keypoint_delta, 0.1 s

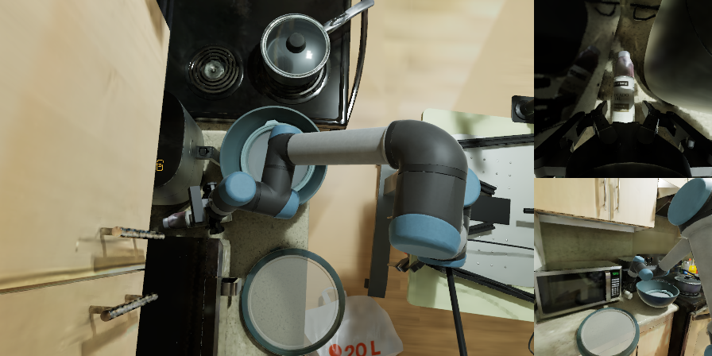R -174 1264 104, -37 92 -12, -19 6 98, 68. Camera 1325, 0 99 16, 100 0 0

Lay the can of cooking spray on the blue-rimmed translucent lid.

R499506499501499494499500503
